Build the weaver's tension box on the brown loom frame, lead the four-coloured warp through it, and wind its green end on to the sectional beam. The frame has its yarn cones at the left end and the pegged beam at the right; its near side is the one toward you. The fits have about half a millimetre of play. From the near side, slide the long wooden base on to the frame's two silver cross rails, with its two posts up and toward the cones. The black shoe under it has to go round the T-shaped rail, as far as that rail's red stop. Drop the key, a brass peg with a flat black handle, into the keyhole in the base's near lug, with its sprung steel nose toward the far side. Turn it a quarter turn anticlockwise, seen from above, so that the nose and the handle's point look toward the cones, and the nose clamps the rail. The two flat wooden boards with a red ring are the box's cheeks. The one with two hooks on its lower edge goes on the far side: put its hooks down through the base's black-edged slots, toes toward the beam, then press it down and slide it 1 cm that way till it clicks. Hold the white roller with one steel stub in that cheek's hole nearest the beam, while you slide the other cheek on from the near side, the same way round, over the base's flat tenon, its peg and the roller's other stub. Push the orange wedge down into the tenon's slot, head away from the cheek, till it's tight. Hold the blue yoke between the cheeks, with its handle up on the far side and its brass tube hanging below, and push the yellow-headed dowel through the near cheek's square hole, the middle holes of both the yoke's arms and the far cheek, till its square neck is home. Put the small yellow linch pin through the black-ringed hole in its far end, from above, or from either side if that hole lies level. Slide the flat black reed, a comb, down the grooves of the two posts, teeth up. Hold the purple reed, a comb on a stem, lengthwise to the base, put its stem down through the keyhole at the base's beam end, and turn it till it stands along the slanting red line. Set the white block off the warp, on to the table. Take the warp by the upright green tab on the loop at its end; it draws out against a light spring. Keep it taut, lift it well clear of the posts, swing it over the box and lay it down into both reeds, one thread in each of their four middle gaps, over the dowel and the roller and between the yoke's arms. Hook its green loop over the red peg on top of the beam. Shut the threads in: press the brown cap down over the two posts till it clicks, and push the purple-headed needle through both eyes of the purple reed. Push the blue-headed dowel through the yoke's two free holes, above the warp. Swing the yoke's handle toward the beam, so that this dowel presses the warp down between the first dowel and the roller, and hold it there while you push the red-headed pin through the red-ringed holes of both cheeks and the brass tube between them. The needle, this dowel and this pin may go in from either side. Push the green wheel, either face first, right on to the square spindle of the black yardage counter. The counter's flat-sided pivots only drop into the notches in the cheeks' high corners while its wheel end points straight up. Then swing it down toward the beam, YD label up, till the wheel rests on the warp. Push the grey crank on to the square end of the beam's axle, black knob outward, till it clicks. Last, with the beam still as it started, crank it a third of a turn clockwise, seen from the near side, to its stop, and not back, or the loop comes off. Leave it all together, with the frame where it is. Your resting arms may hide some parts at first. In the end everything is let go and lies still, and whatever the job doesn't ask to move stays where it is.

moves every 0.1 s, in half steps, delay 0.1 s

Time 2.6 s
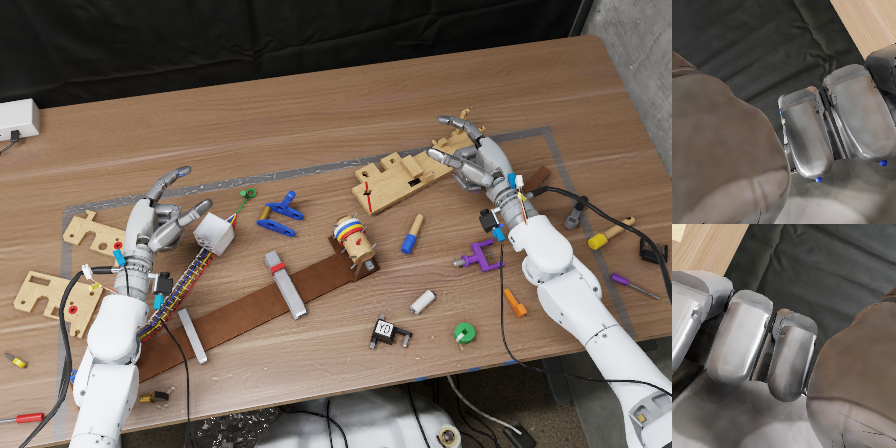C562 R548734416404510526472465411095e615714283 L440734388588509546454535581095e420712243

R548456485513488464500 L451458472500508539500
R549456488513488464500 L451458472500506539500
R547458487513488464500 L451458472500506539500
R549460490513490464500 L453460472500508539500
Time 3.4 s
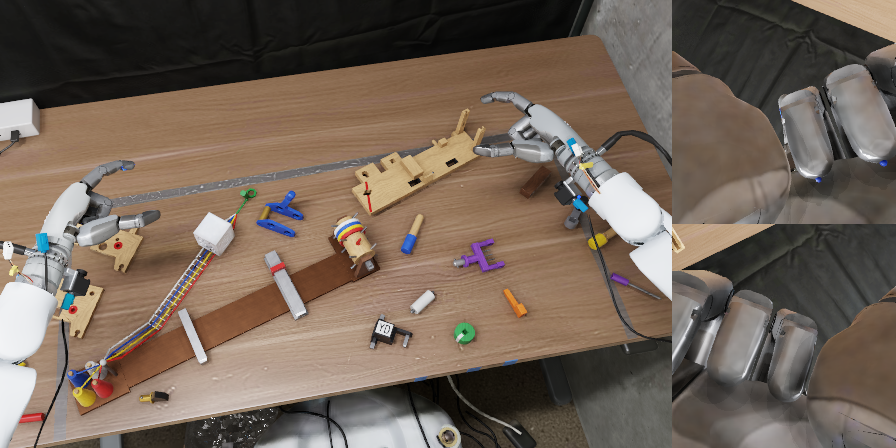C562 R567719411417554516478495403095e636691282 L420718377575555538451508587095e402689234

R547466487513488464500 L453468472500506539500
R547470489513490464500 L453470472500508539500e489464482
R549470490511490464500e517464489 L450472474500508539500e495476483
R547474487511488464500e511476488 L448470475503506535500
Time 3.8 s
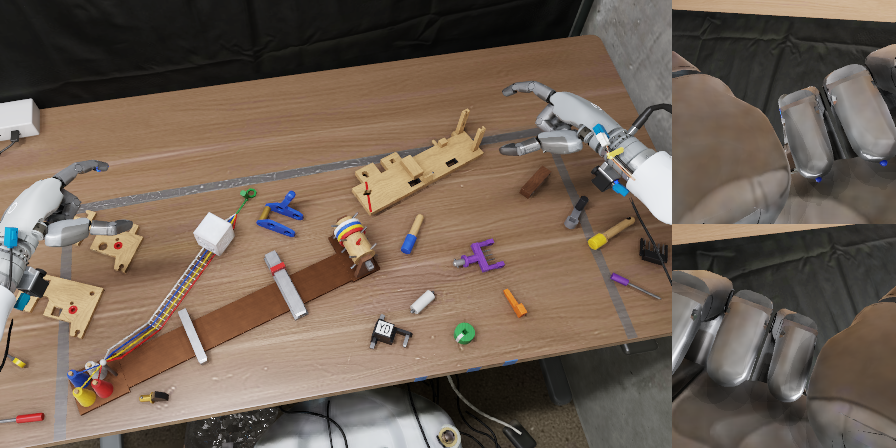C562 R576714408433573515487509401095e641680281 L411713371559574534455494589095e398679230

R547468489513490466500 L448472473503506537500
R549470490513490466500 L449476471500506539500
R547476487513488464500e506482491 L451480472501506537500e503504484
R530488494508494479500e500516492 L471488484500504522500e508534491
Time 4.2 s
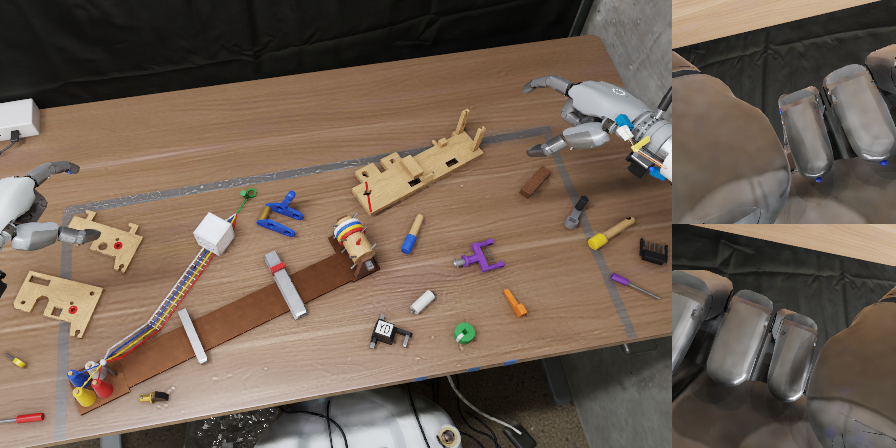C562 R585709405453587517500520402095e643674279 L401709366537587531464482592095e397674228

R525482497507496487500 L474482489503502515500
R528484493508494479500 L472478488504504521500
R530484494509494477500e499510496 L468480485502504523500
R517490495504496489500e494532499 L482492490500502512500e506526501
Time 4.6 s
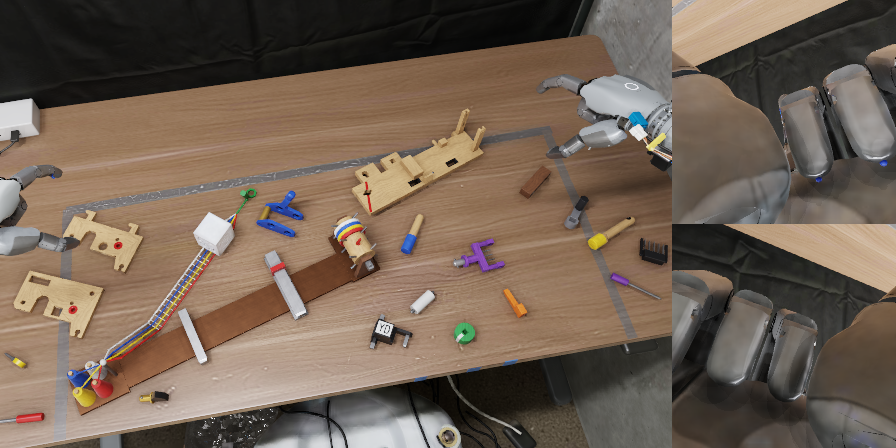C562 R591707404465591520506524403095e643675278 L396706363526591532469477592095e398677226

R509486498503496495500 L485494493500502510500e507536504
R512482500506496491500 L489488496502502509500
R515486499506498489500e496520501 L487482495504502511500
R515492497504498491500e492528500 L485490493502502511500
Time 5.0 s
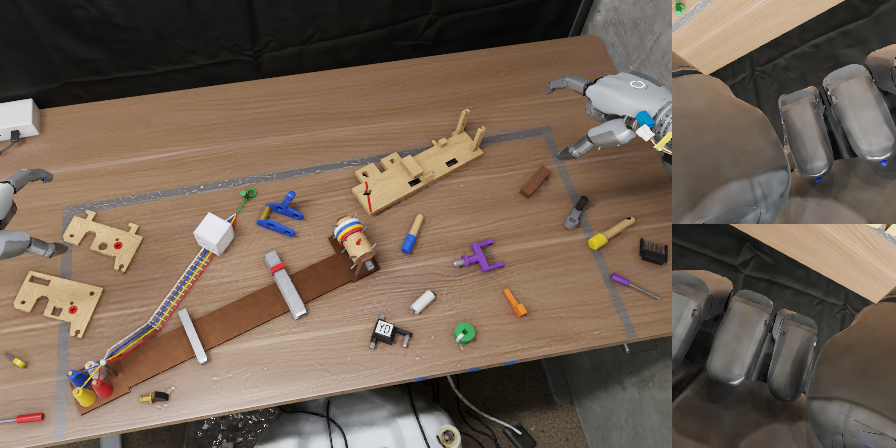C562 R594706404471593522510525404095e642678278 L393705361519593532472475592095e399680226

R507488497505496495500 L487496493500502510500e504516503
R510484500506496493500 L485496493500502510500e505520503
R512490500504498491500 L489490496502502509500
R508492500503500495500e495512503 L492490498
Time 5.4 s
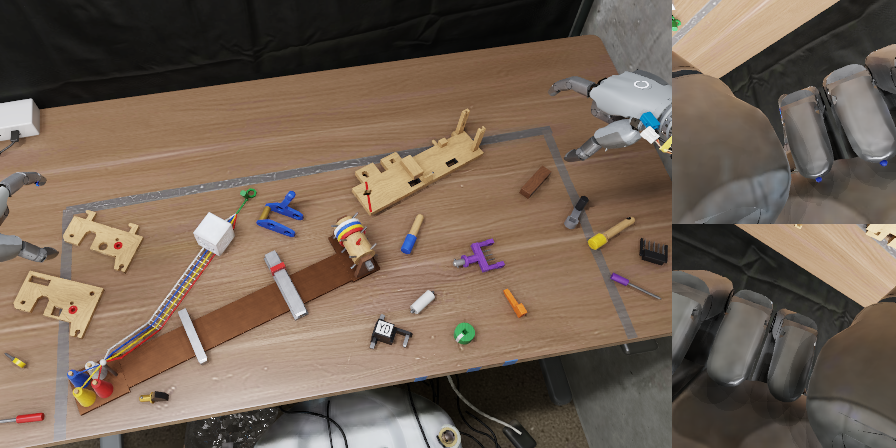C562 R595705403475594523514527405095e642680278 L390705360513594531475473593095e399681226

R502496498e493518503 L498496500
R498496500
R500494502
R500496500
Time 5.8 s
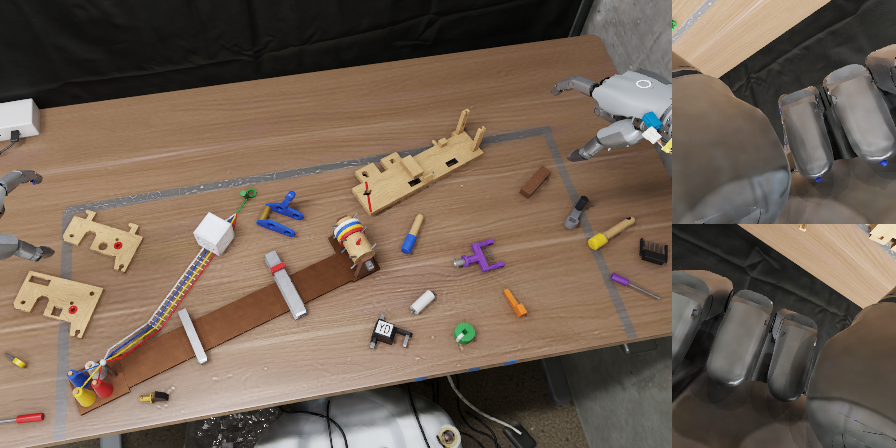C562 R596705403475594524514528405095e641682278 L390705360512594531475472593095e399681226

hold
hold
hold
hold
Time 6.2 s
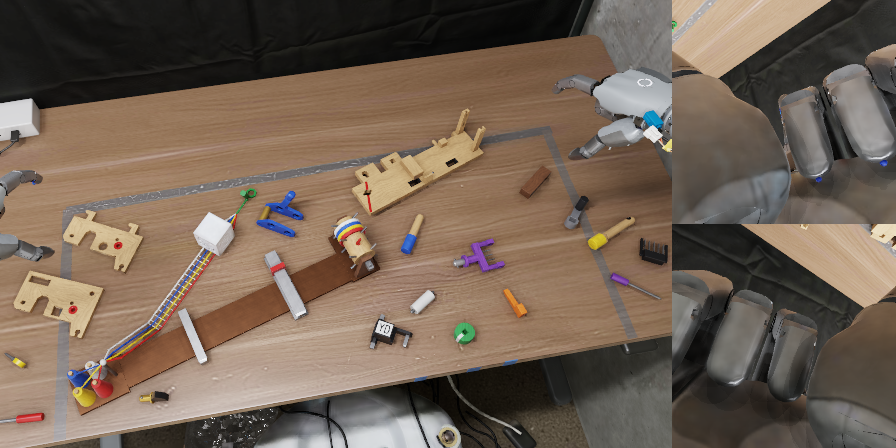C562 R596704403475594524514528405095e641683278 L390705360512594531475472593095e399681226

R478514508497512504500
R454528515496524507500
R436540514498526512460
R428544512497526514460
R443536507496518509478
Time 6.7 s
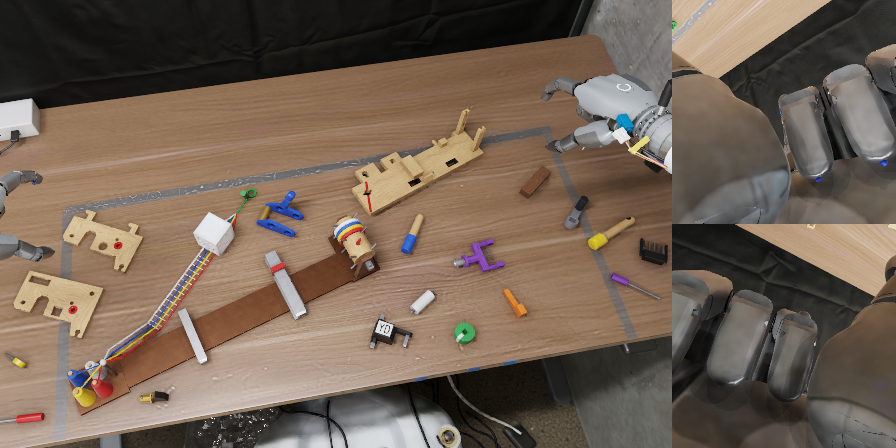C562 R587711407475593528493526404052e639689276 L390705360512594531475472593095e399681226

R442534506496516509493
R442532515498522510500
R439534510498520510500
R435536509498518510500
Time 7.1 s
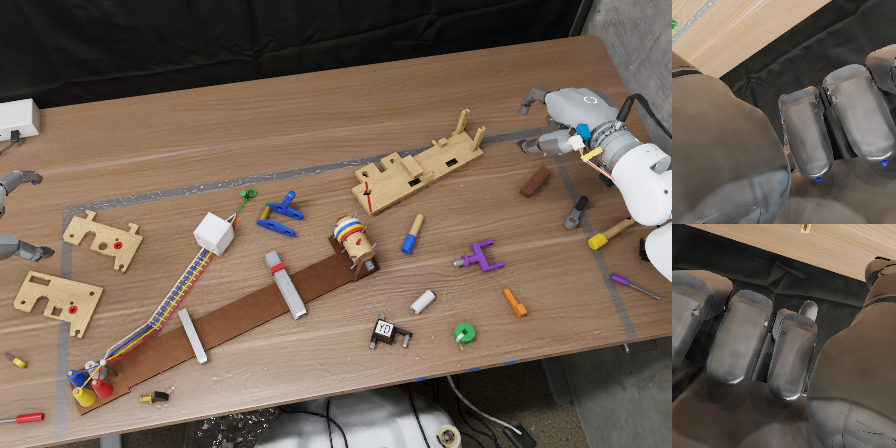C562 R578718410474592529477524406046e635696278 L390705360512594531475472593095e399681226

R434540513498522510500
R436538512498520510500
R433538511498518512500
R436542515498522512500
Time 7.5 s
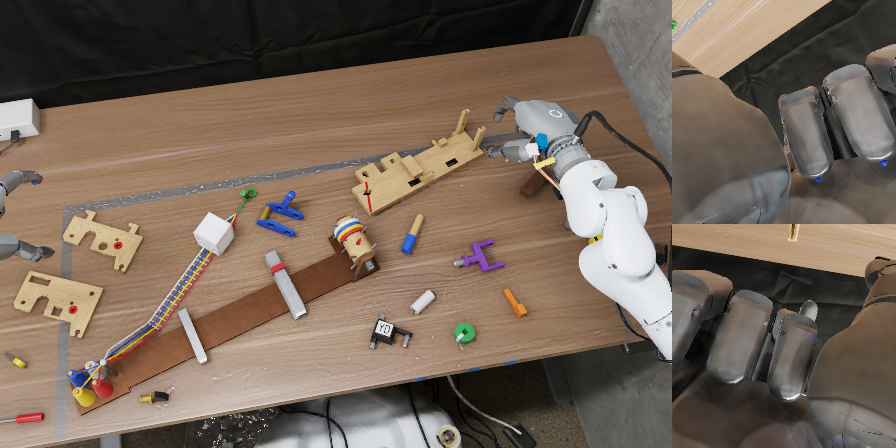C562 R568725413473591533460521411046e626705283 L390705360512594531475472593095e399681226

R436542512496518509500
R434544511496518509500
R442546517498524512500
R442546513496520511500
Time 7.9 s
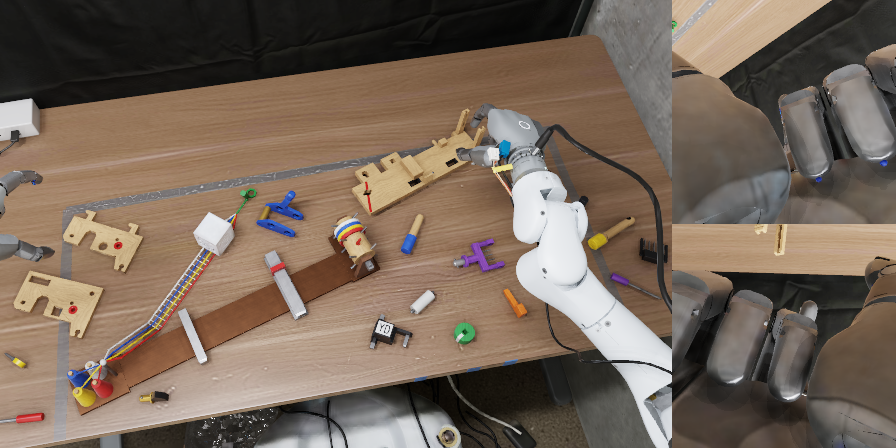C562 R558734416473589536445516418046e613713288 L390705360512594531475472593095e399681226

R445550511496520509500
R450552516498524510500
R453550513496520509500
R457552512496520509500
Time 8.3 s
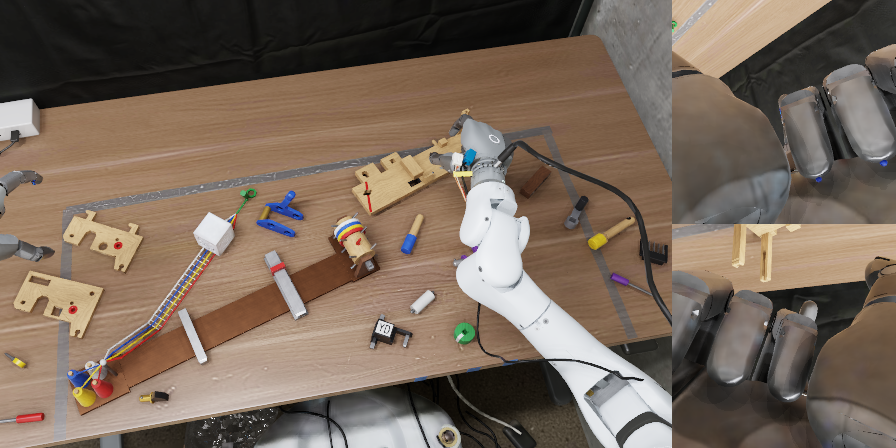C562 R549744418472588538432510427046e596719292 L390705360512594531475472593095e399681226

R464554517498526510500
R467550510496520507500
R474550509494520507500
R485544513496522507500e409506494
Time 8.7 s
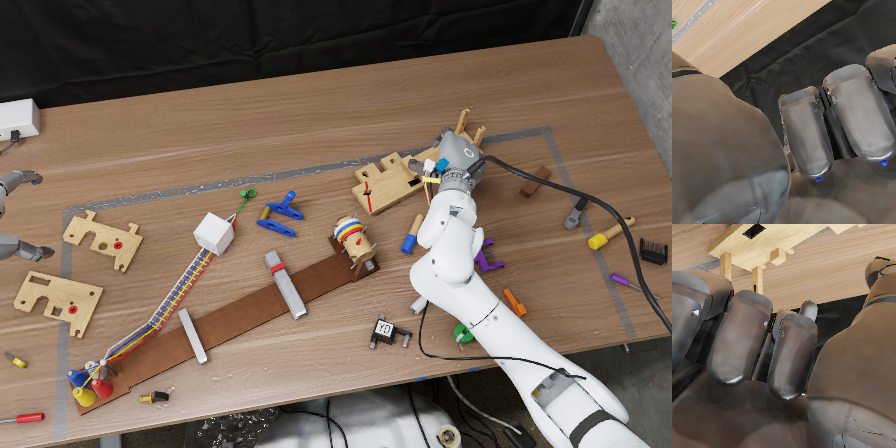C562 R544753421474587542421506439046e580722293 L390705360512594531475472593095e399681226

R484544509496520509500e414502491
R489538504496514507500
R497532504497508504500
R498522508
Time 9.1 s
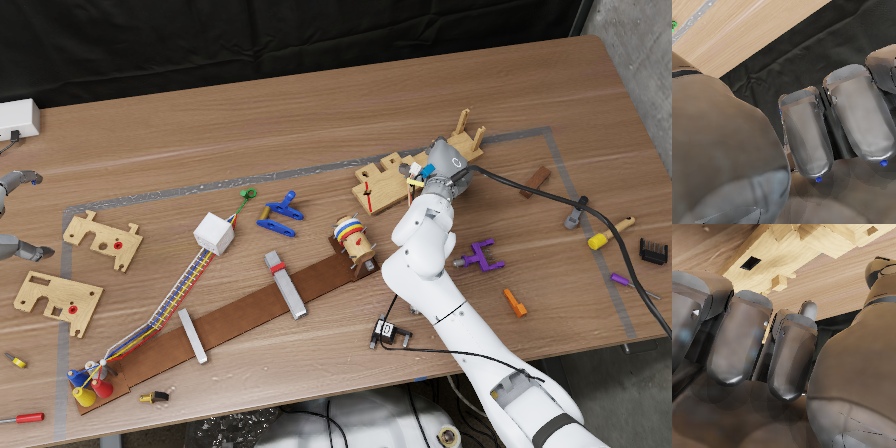C562 R541761422475587543415501447046e568722292 L390705360512594531475472593095e399681226

R498520508500504502500
R499516506
R499514506
R501512506e478498496
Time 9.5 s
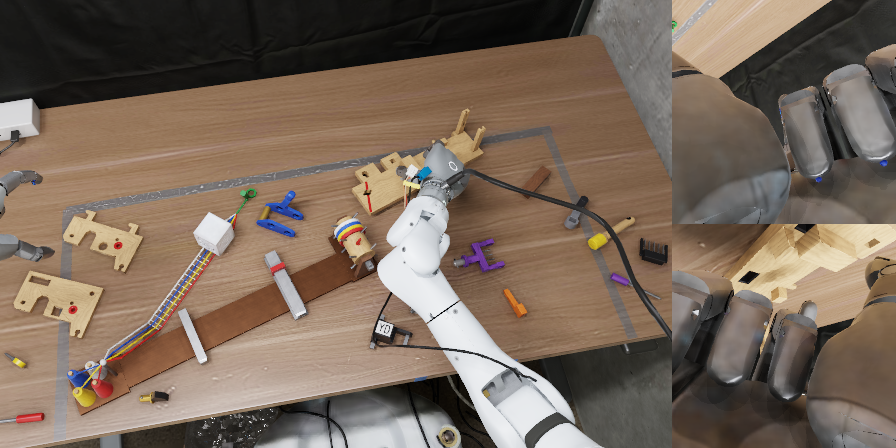C562 R540764423474587543415501448046e565721292 L390705360512594531475472593095e399681226

R499514506500502502500e476496497
R496520501
R502512498
hold
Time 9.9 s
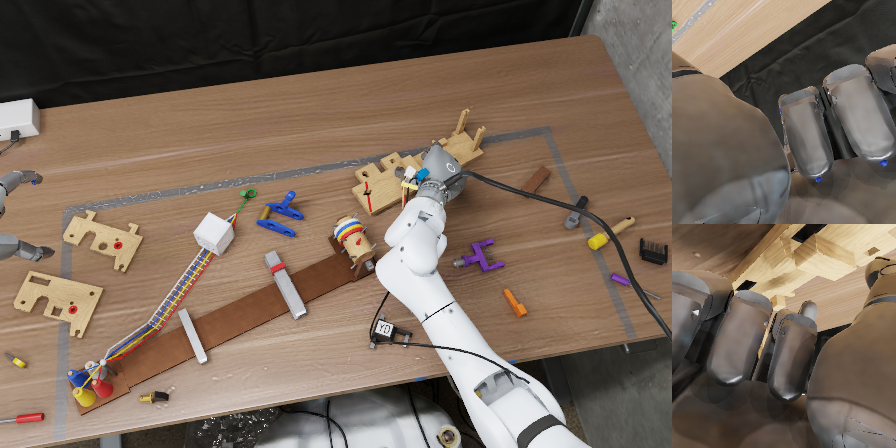C562 R540766424474587543414500448046e562721292 L390705360512594531475472593095e399681226

hold
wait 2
R506514509500502500494
R509524516500504500494
R509524518
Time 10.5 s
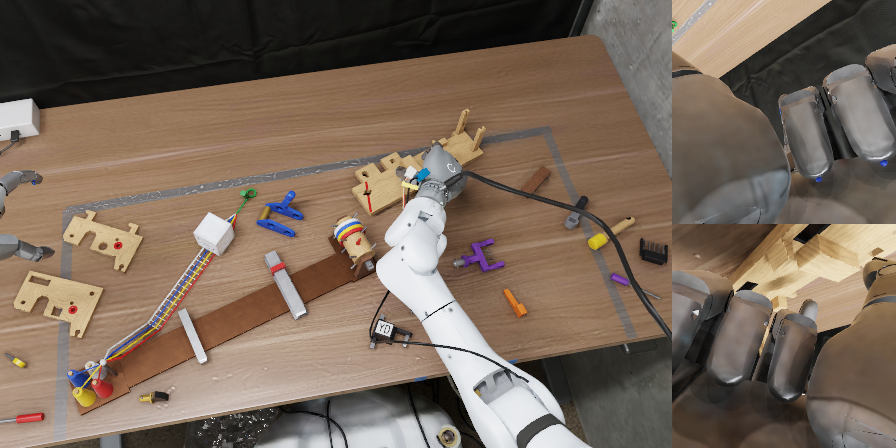C562 R541769425475587543414500450040e562720292 L390705360512594531475472593095e399681226

R503514513
R500512510
R496512507
R497514505
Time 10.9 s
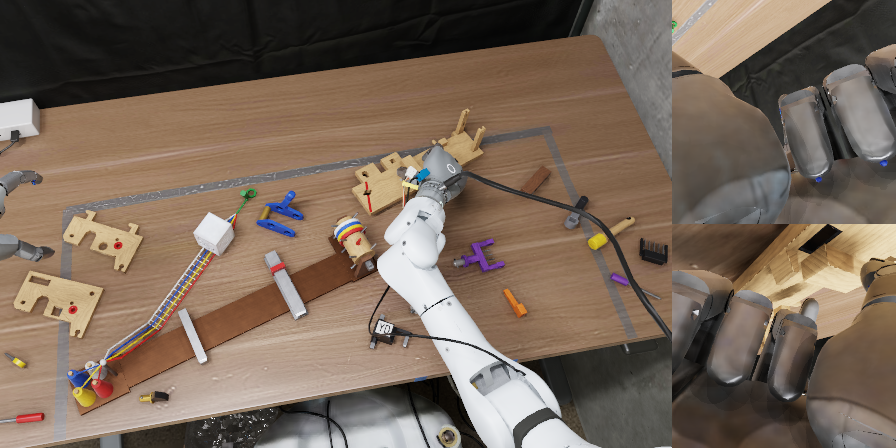C562 R541772427475587543413500450040e560719294 L390705360512594531475472593095e399681226

R499512506
R499508504
R497506504500500502491
R497506504500500502491
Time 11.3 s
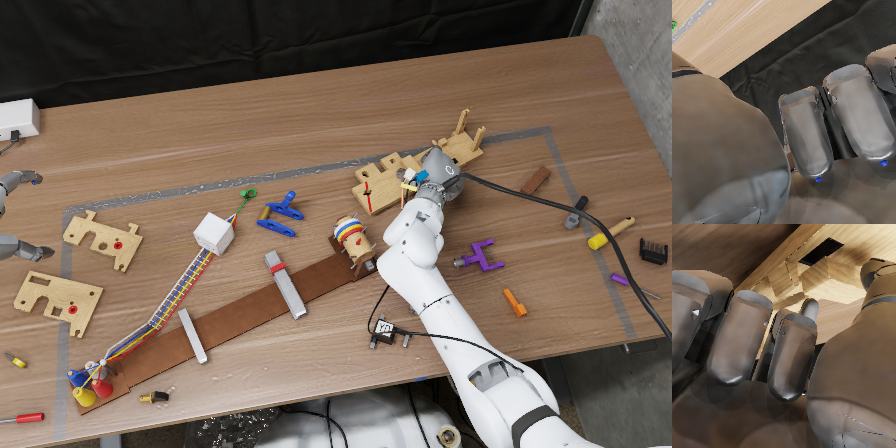C562 R541774428474587543413499450034e560718295 L390705360512594531475472593095e399681226

R499504504
R499502504
R497500504500500500470
R498500502500500500470
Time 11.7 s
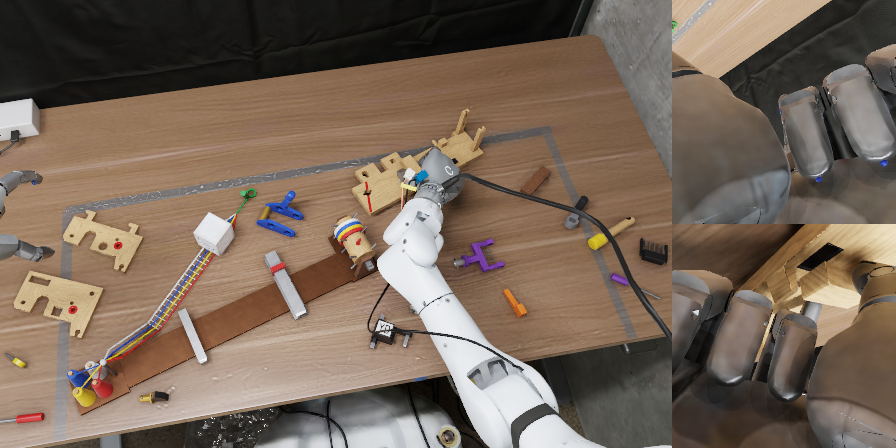C562 R541775428474587543413499450023e559718296 L390705360512594531475472593095e399681226

R498498500500500500480
R498498500500500500480
R498500502500500500480
hold
Re510502502
Re510502502
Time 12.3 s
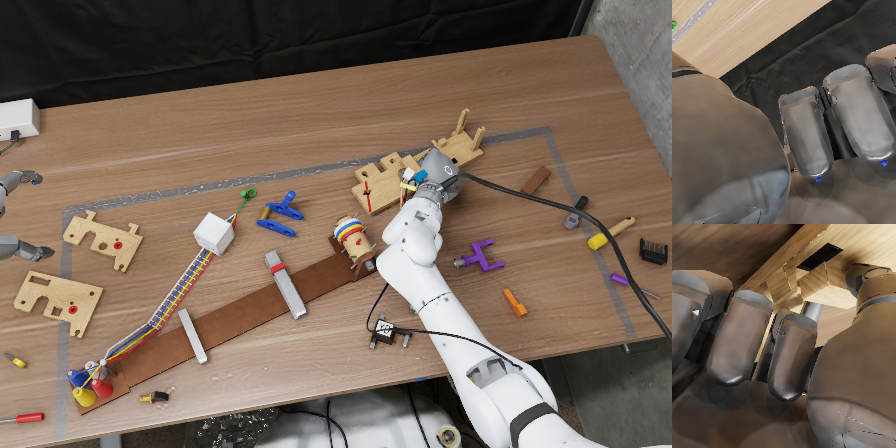C562 R541775428474587543413499451023e559718296 L390705360512594531475472593095e399681226

hold
hold
hold
R500472500
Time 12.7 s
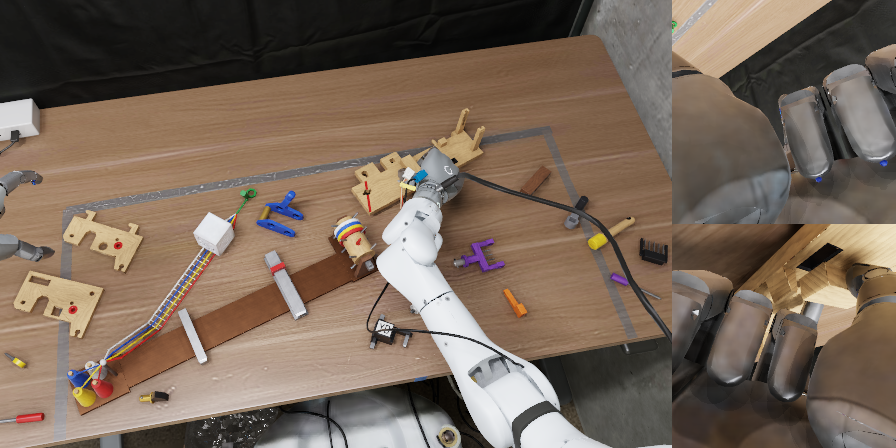C562 R541775428474587543413499450023e561718296 L390705360512594531475472593095e399681226

R500442500
R511426504504484499490
R521426506504470501490
R555446503503468496490
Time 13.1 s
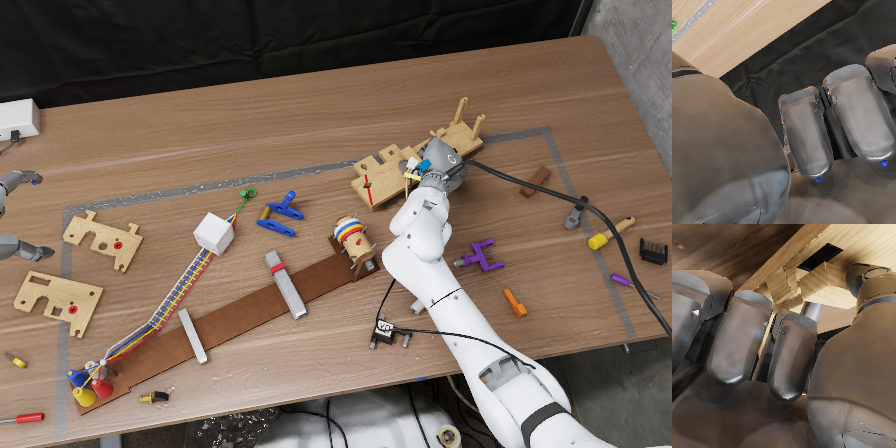C562 R542764428469587539419497441023e569719295 L390705360512594531475472593095e399681226

R569456504505468497490
R556470503502478498490
R567482503502480498490
R569486504502474498490
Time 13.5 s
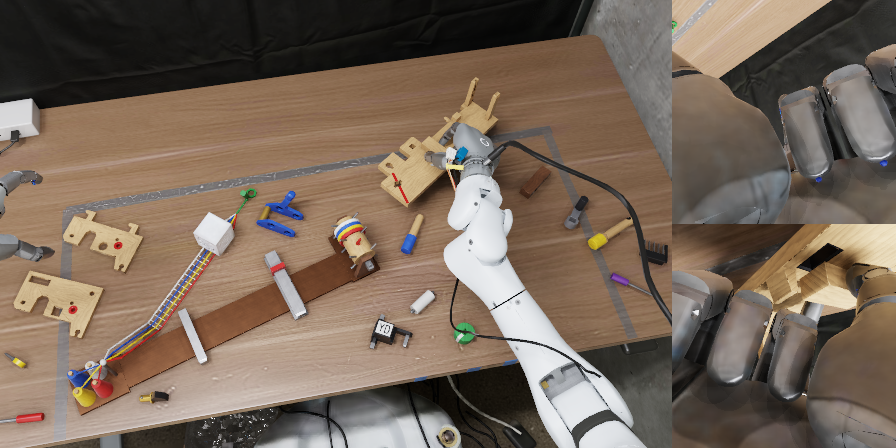C562 R551758429462586533432498426023e589720293 L390705360512594531475472593095e399681226

R579488504503478496490
R584496507502478498490
R578504506500474500490
R575508505500482498490
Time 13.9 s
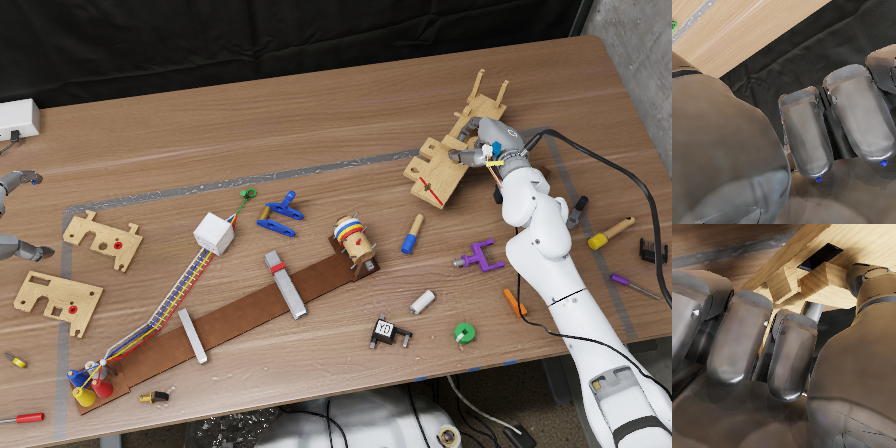C562 R564758429456586525448498415023e602717292 L390705360512594531475472593095e399681226

R562516506500482498490
R540524504500476498490
R542526506500480498490
R529510508502490500490
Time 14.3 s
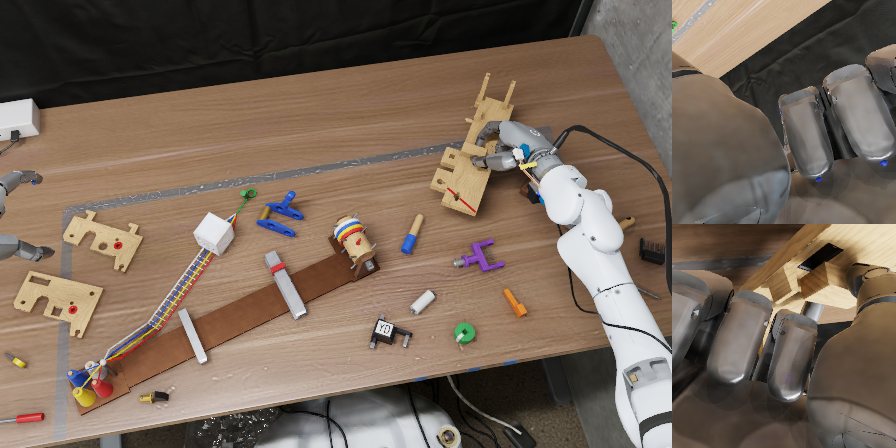C562 R573763429454587518461499408023e609713293 L390705360512594531475472593095e399681226

R513508507
R503510505502498500490
R501514504
R501510504502498500490
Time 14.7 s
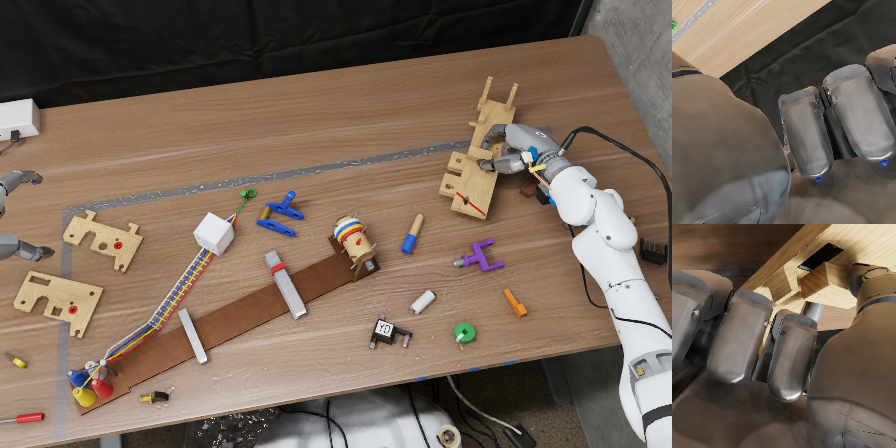C562 R575767429454587517463499407023e610711296 L390705360512594531475472593095e399681226

R501508504
R501508504502498500490
R499508504
R499504506502498500490
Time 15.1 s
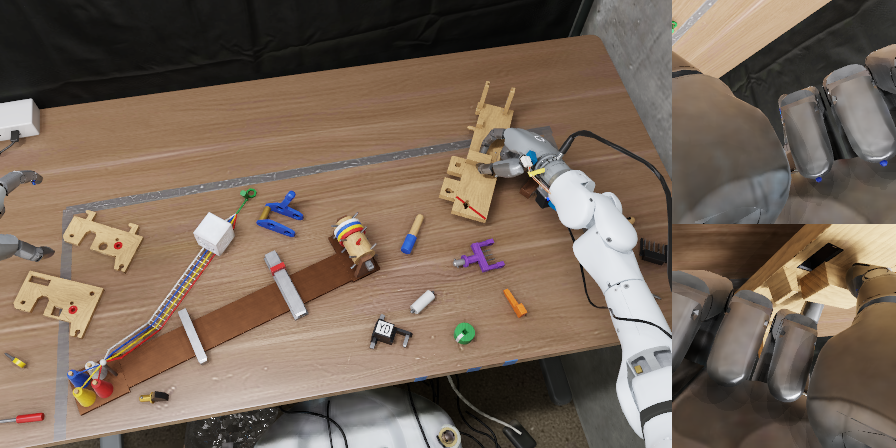C562 R575770429454587517465499406023e609710297 L390705360512594531475472593095e399681226

R499498506e502492509
R501492506
R503492505
R503492505
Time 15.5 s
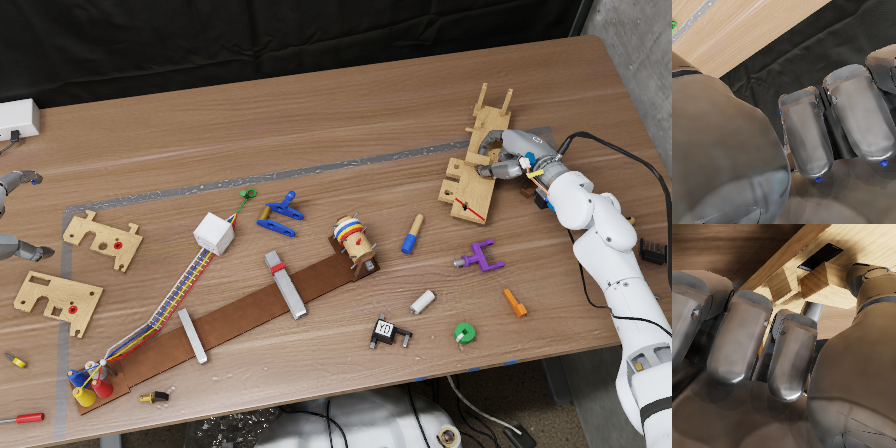C562 R575770429454587516466499406023e609710298 L390705360512594531475472593095e399681226

R501492504
R501492504
R502496502
hold
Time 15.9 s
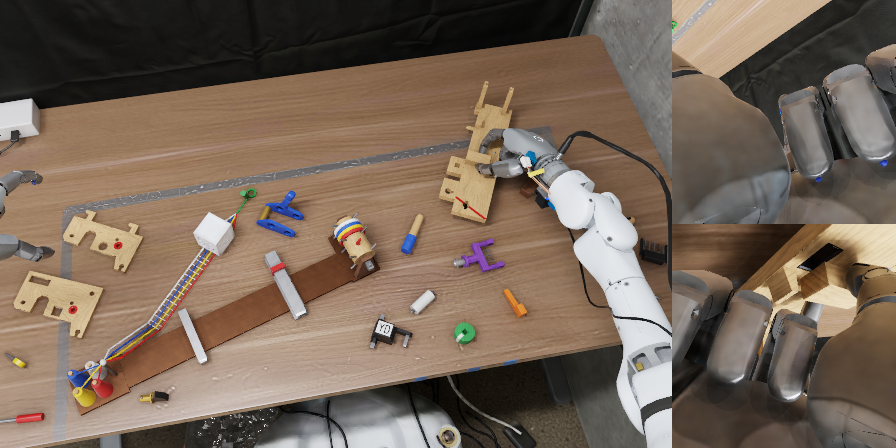C562 R575769430454587517465500406023e609710298 L390705360512594531475472593095e399681226

hold
hold
R500508500
R502516500498498502490
R500516500
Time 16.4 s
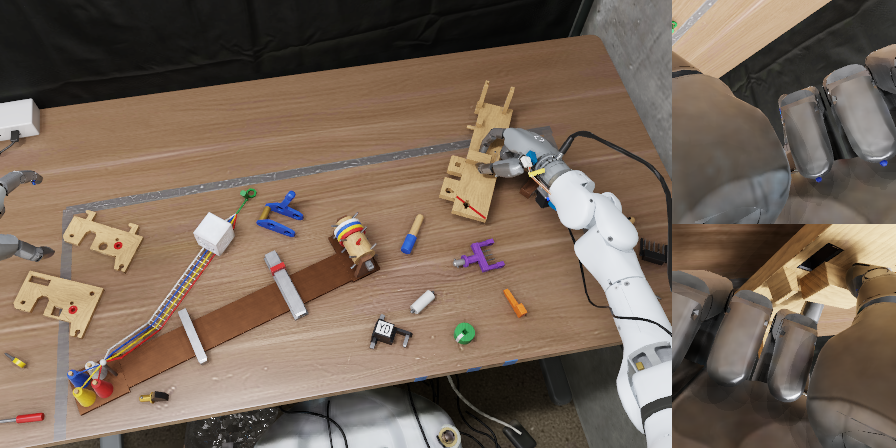C562 R575771430453587517466500406023e609709298 L390705360512594531475472593095e399681226

R500514502
R498512502
R500516500
R500510500
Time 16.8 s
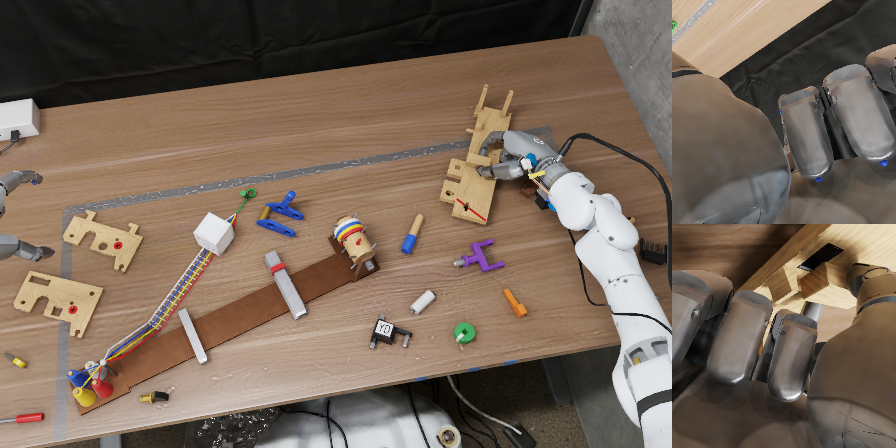C562 R576773430453587516466499406023e607709300 L390705360512594531475472593095e399681226

R498508500
R498506500
R498508500
R498508500
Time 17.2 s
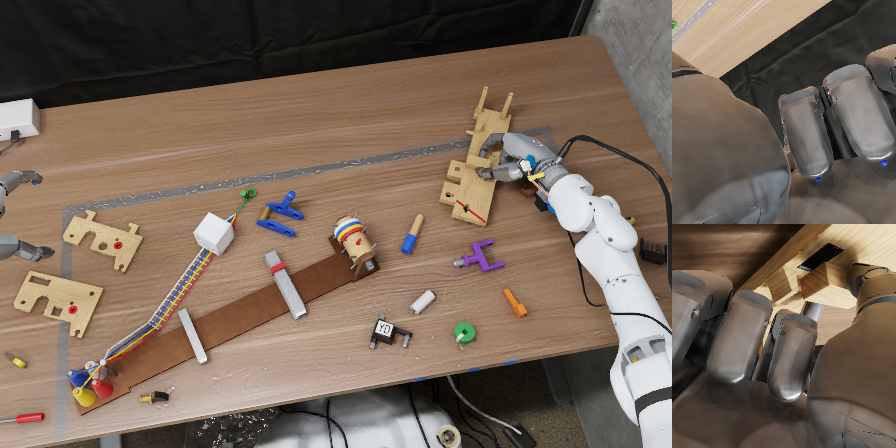C562 R576775430453587516466499406023e607709301 L390705360512594531475472593095e399681226

R496504499
R496502499
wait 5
R500500500500500500514
R502500500500500500509
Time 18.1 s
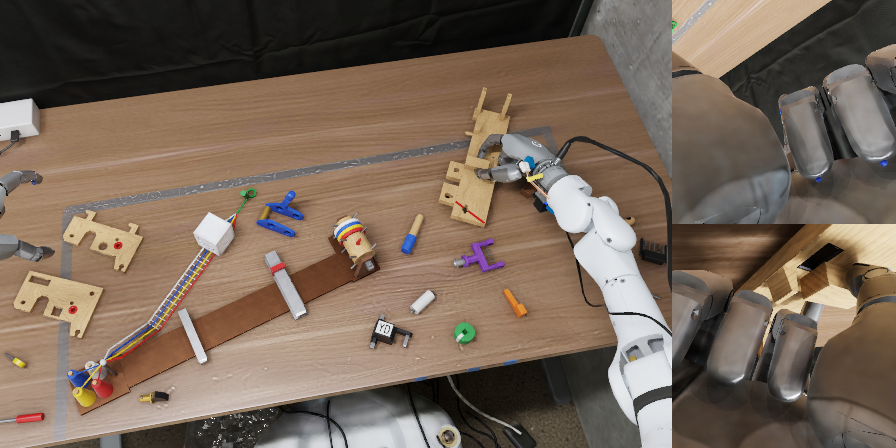C562 R576775430453587516466499406023e606709301 L390705360512594531475472593095e399681226

R502498500500500500518
R502498498498500500513
R503496496498500500506
R505496497
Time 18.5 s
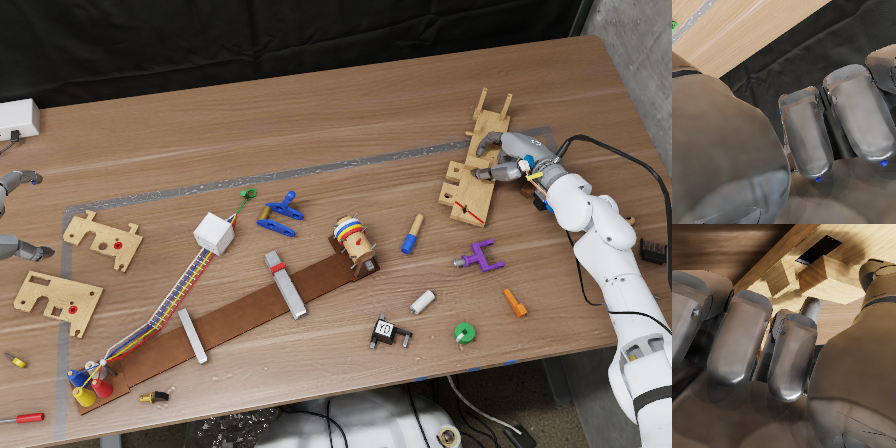C562 R575774431453587516467499406038e607709301 L390705360512594531475472593095e399681226

R505500497
R505504497
R505506497
R505506497
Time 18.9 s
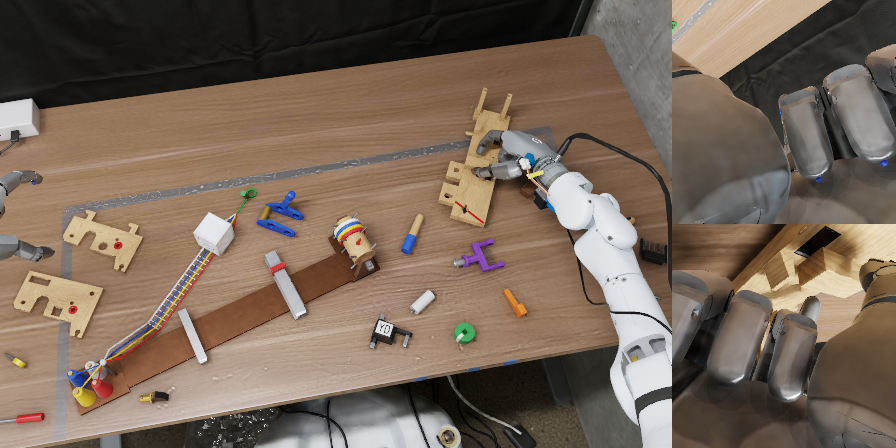C562 R575773431453587516466499406038e607709301 L390705360512594531475472593095e399681226

R505504497
R503504496
R502504498
R502504498
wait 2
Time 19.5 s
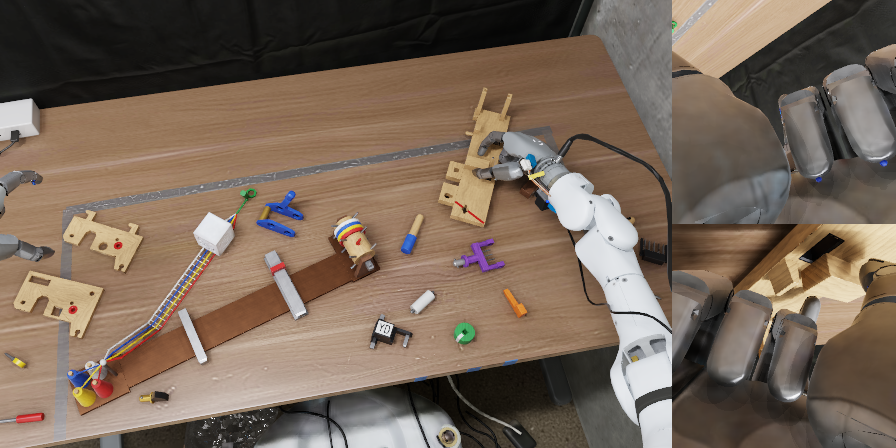C562 R576774430453587516466499406038e608709300 L390705360512594531475472593095e399681226

hold
R498474500
R498448500499500496500
R500452502496500481505
R498470502492498468505
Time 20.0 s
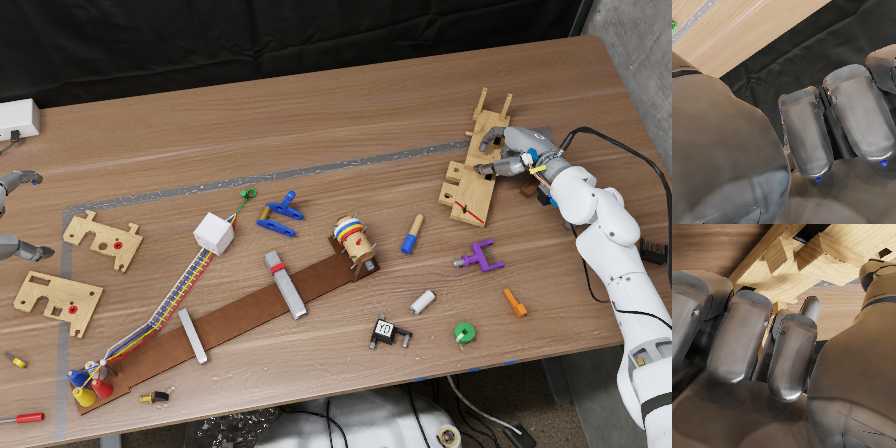C562 R577768430458590514466498406040e609708299 L390705360512594531475472593095e399681226

R487480502491496463500
R483478505491496465500
R480476506491496465500
R480476508489496463500
